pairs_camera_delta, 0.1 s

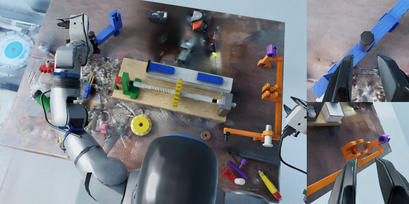R 354 4 738, -32 -59 74, 49 -77 -40, 23. L -196 -187 875, 3 -40 92, 100 1 -2, 29. Camera 859, 0 -31 -95

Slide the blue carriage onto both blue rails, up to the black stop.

R: position x=+0 y=+0 z=+0 rotation rx=+0.0 ry=+0.0 rz=-0.1 grip=-1 | L: position x=+0 y=-2 z=-4 rotation rx=+0.7 ry=-0.6 rz=+0.8 grip=+1
